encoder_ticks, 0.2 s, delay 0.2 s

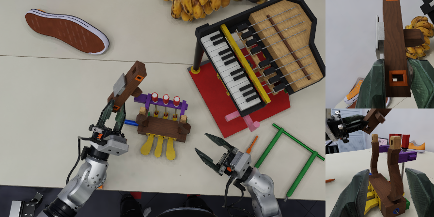R joints 4 -29 6 -20 34 -7 41, 254 -67 131, 58 80 17, 81 -59 0, 42. L joints -11 65 -23 -26 -17 -7 24, 337 141 205, 89 -37 26, -15 -80 -59, 22. Camera 87 38 933, 31 0 -95, -2 -100 0
2091,1715,2119,1823,2431,1967,2520,42,1923,2782,1790,1756,1860,1967,2326,22

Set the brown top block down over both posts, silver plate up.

2091,1716,2119,1823,2431,1967,2520,42,1881,2823,1794,1856,1979,1780,2245,0
